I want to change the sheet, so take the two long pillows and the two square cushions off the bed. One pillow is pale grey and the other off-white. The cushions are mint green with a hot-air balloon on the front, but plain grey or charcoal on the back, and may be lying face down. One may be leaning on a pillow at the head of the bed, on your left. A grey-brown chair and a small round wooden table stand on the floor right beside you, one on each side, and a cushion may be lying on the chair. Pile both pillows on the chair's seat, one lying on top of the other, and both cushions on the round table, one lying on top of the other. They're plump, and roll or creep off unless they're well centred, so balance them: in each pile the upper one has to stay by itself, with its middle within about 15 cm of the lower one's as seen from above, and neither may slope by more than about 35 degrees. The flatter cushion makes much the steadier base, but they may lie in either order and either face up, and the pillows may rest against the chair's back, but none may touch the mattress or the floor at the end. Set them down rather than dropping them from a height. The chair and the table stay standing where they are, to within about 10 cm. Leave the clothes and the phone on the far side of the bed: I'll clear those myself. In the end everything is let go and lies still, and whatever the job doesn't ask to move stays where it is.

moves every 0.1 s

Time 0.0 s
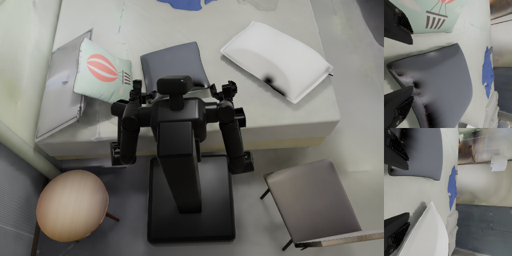C562 R518933553484525596599499517082e536914406 L404939545509560580599501488082e384925425

L490506490502497502500
L481512480504494505500
L479521470502494506500
L488517477500497503500e483464460
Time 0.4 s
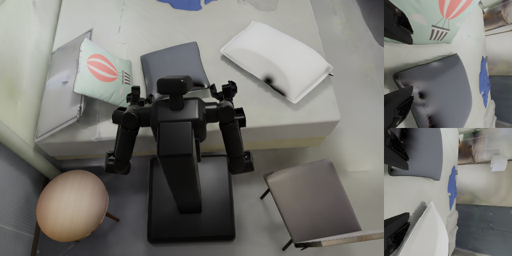C562 R518933553484525596599499517082e536914406 L397942540500555583600507496082e380914408

L486515477502497504500e484458463
L478512476506496507500
L477519468506496508500
L488515478502498504500
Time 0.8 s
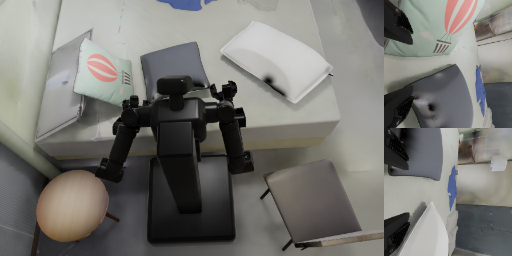C562 R518933553484525596599499517082e536914406 L388945532491547588599516502082e377897394

L487513479504498505500
L479506479510497509500
L482513476506497508500
L481510477507497509500
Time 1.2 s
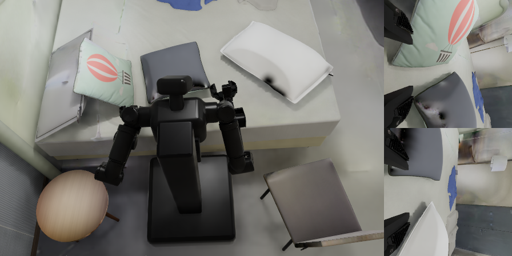C562 R518933553484525596599499517082e536914406 L381947524483534592596526508082e380890388

L477504478511498513500e501491495
L475509475511498515500e499496499
L477506478511498515500
L479504481511498515500
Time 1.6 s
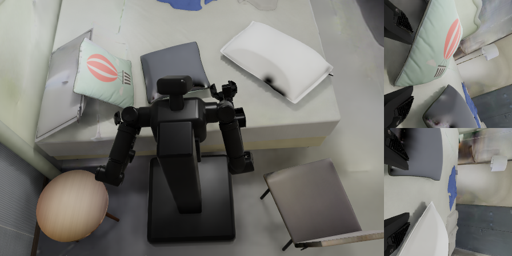C562 R518933553484525596599499517082e536914406 L372948516475513596588544517082e381889388

L479502483511498516500
L479501485510498517500e495513509
L479499487509498517500e492513510
L483499489508499518495
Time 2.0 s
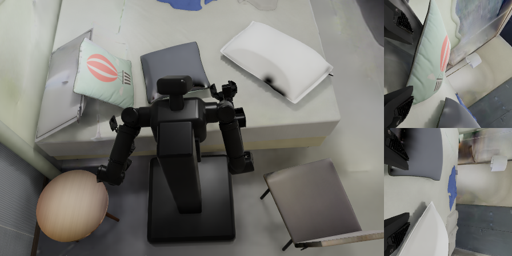C562 R518933553484525596599499517082e536914406 L364948509472493596575561527082e381894391

L482498490508498518495
L482498491507497518493
L483497492507497518495
L484497492506497519495e494510509
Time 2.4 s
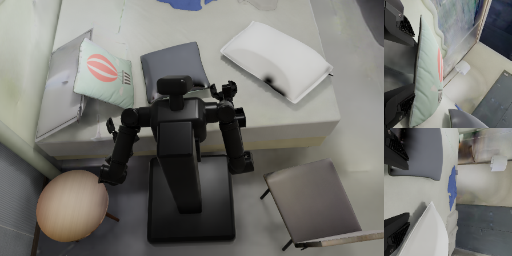C562 R518933553484525596599499517082e536914406 L357947505472475593556575536076e381899394

L484498494504496519500e493508509
L486498495502495519500
L487498496502495519500
L487498496501495519495
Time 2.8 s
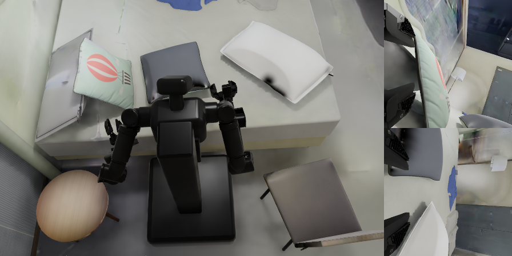C562 R518933553484525596599499517082e536914406 L352946503475465590531585542073e380902396

L487499497500494519495
L488499498498493519493
L489499499497493519495e498501502
L491499500497494519495e496499501
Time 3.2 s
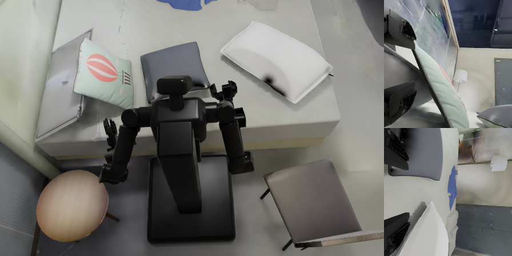C562 R518933553484525596599499517082e536914406 L347946502477461589502591541066e382904397

L494501501495495518500
L495502501494494517495
L494501501493494517500
L494501502492495517495e498497498
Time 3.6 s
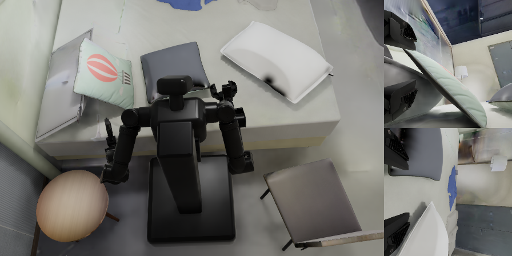C562 R518933553484525596599499517082e536914406 L344947503479463591476592531062e383904396

L494501502492495517500e495495498
L497503503491496517495
L499504504490496517500
L498504504490496516495
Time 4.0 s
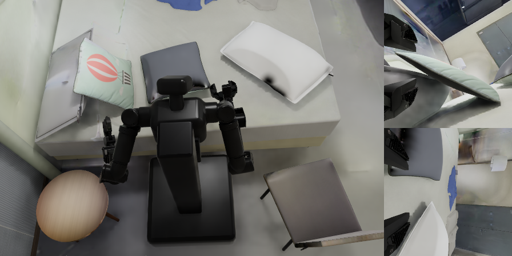C562 R518933553484525596599499517082e536914406 L342948504482471594452586517057e382902395

L498504503490496516500
L498504503489497516500e490491498
L498504503489498516500e486489498
L501505505488500516500
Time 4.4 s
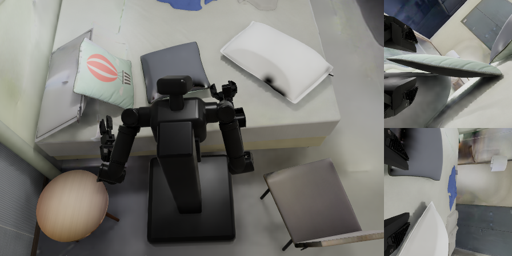C562 R518933553484525596599499517082e536914406 L341950506483482597432573502054e379899395

L501506504488499515500
L501502502493500509500
hold
hold
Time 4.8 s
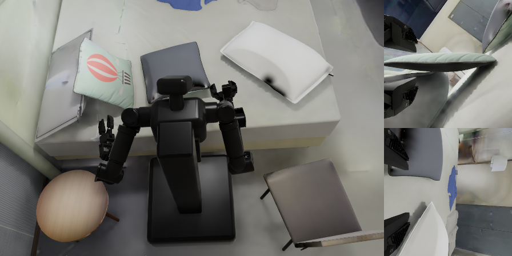C562 R518933553484525596599499517082e536914406 L341951507484488598425566496054e377898394

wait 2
L499499515
L497499530500499499500
L499496534
L500496533
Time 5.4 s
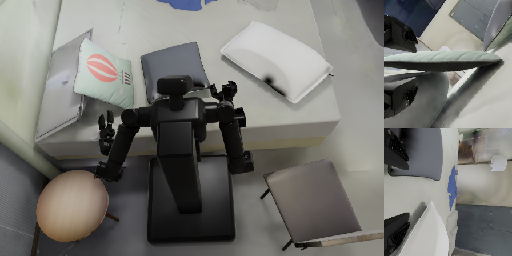C562 R518933553484525596599499517082e536914406 L340951517483489598425566494054e375901398

L498497535
L498496532
L497497532500500499500
L497498534
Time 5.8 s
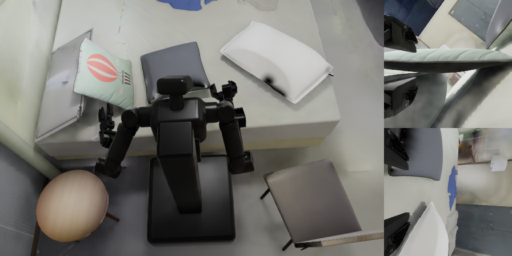C562 R518933553484525596599499517082e536914406 L339950529482489598426567494054e372905404

L497496531
L497496525
L499499513500500500485e492502509
L501499503501500500485e495499504
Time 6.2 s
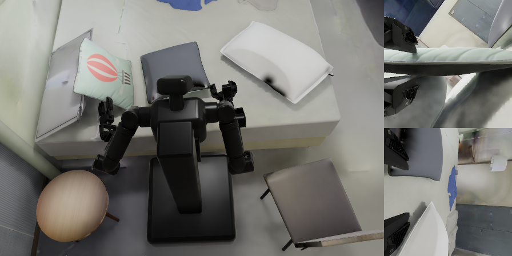C562 R518933553484525596599499517082e536914406 L338948537483489598426567494048e369908409

L501502499500500499460
L500502499500500500460
L500501500500500500466
L499502500499500500479
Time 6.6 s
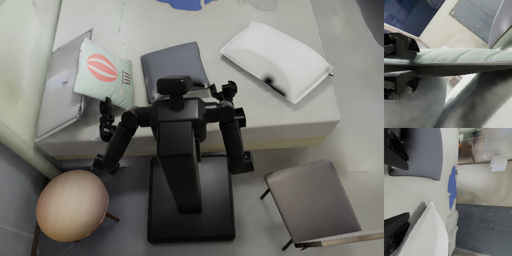C562 R518933553484525596599499517082e536914406 L338948537483488598426567495021e368907409

L499502500499500500480
L499502499500500500480
L499490499496503497490
L498478499492506494490
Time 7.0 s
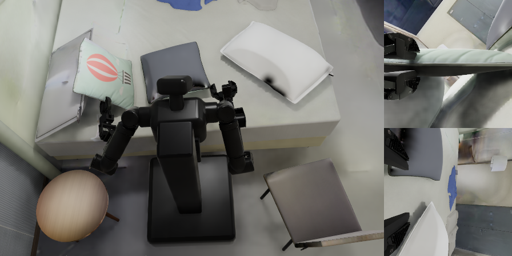C562 R518933553484525596599499517082e536914406 L338947537485493599428569494021e365902408

L495465497489509493490
L495459497487511493490
L495458497486511494490
L496458496486511495490
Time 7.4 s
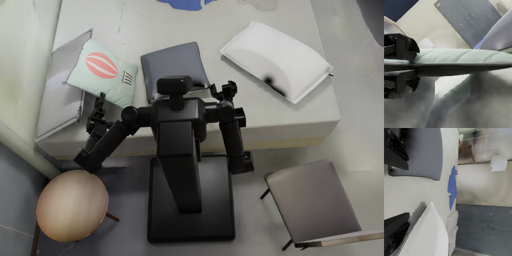C562 R518933553484525596599499517082e536914406 L336933535499514599436576488020e353877403

L495459496485510496490
L493458497485510498490
L492457497484509499490
L491457497484508499490
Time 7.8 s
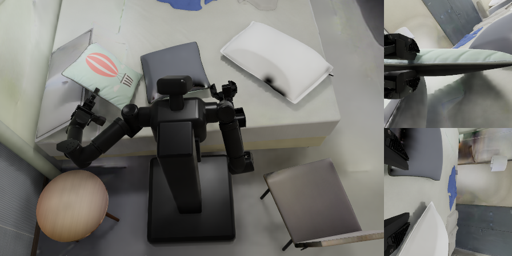C562 R518933553484525596599499517082e536914406 L333919533512538592438575477020e349857403

L491456497484508501490
L491454498483508502490
L491449499483507502490
L491446500484506503490
